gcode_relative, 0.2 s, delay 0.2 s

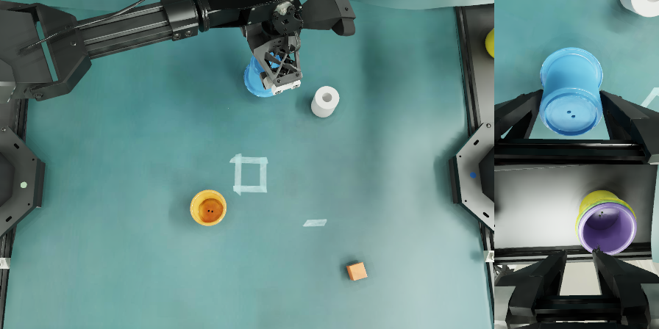R 236 -503 139, 0 0 -100, 100 -1 0, 25. L 188 -34 92, -1 2 -100, -94 -34 0, 55. Camera -133 4 790, 21 -1 -98, -1 -100 0

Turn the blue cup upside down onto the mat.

T1 G91 G1 X0.1 Y-0.3 Z0.0 A0.0 B0.0 C0.0 S26.2
T2 G91 G1 X-0.5 Y1.0 Z-12.7 A0.0 B-0.1 C0.2 S43.4
